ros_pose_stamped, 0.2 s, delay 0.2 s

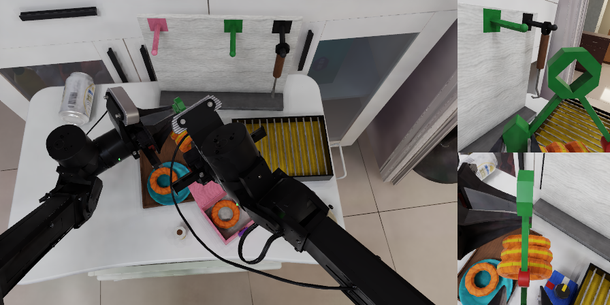R 404 60 204, 65 45 -62, 57 -82 0, 24. L 471 115 182, 56 -83 1, -82 -55 16, 17. Camera 158 12 761, 38 0 -93, 1 -100 0
right_pose: {position: {x: 0.4041, y: 0.0602, z: 0.2039}, orientation: {x: -0.858, y: -0.267, z: -0.419, w: 0.130}}
right_gripper: {position: 0.0238}
left_pose: {position: {x: 0.4712, y: 0.1155, z: 0.1818}, orientation: {x: 0.647, y: -0.277, z: 0.598, w: 0.382}}
left_gripper: {position: 0.0175}

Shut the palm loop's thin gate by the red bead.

right_pose: {position: {x: 0.3619, y: 0.0218, z: 0.2173}, orientation: {x: -0.867, y: -0.276, z: -0.395, w: 0.124}}
right_gripper: {position: 0.0416}
left_pose: {position: {x: 0.4730, y: 0.1125, z: 0.1827}, orientation: {x: 0.654, y: -0.264, z: 0.609, w: 0.363}}
left_gripper: {position: 0.0000}
